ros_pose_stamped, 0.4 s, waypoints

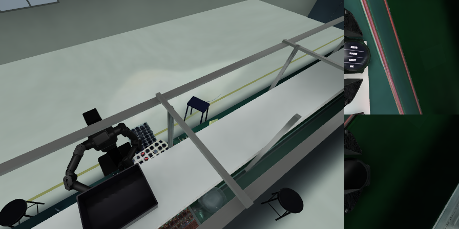R 505 -228 25, 28 20 -94, 58 -82 0, 54. L 358 -6 22, 47 -16 -87, -33 -94 0, 67. Camera 1167 133 2054, -53 34 -78, 54 84 0
right_pose: {position: {x: 0.5049, y: -0.2283, z: 0.0246}, orientation: {x: -0.939, y: -0.297, z: -0.165, w: 0.053}}
right_gripper: {position: 0.0540}
left_pose: {position: {x: 0.3579, y: -0.0063, z: 0.0217}, orientation: {x: 0.953, y: -0.161, z: 0.252, w: 0.041}}
left_gripper: {position: 0.0666}

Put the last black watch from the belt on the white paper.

right_pose: {position: {x: 0.4328, y: -0.1497, z: 0.0401}, orientation: {x: -0.880, y: -0.444, z: -0.152, w: 0.074}}
right_gripper: {position: 0.0475}
left_pose: {position: {x: 0.3651, y: 0.0577, z: 0.0440}, orientation: {x: 0.953, y: -0.178, z: 0.243, w: 0.041}}
left_gripper: {position: 0.0675}
